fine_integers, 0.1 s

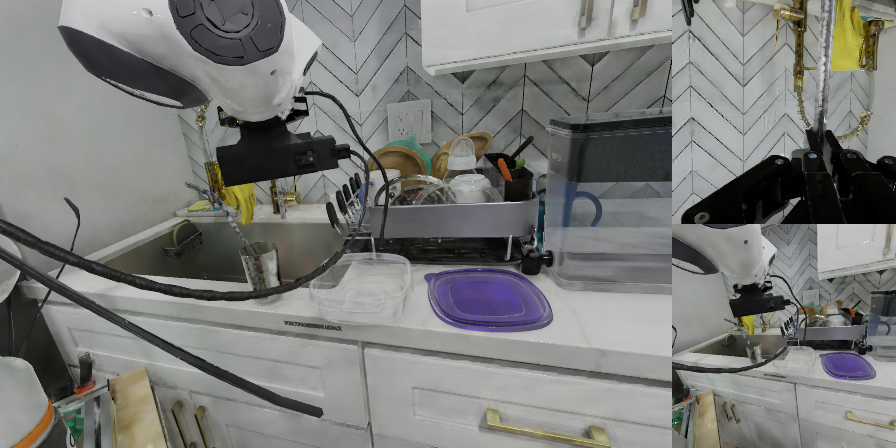R 429 52 548, 44 87 -23, -89 46 0, 9. Camera 184 -480 557, 53 78 -33, 80 -59 -11
42922,5200,54783,-9748,15948,7756,865

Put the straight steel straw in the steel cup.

40293,6051,53909,-10602,15665,8408,15
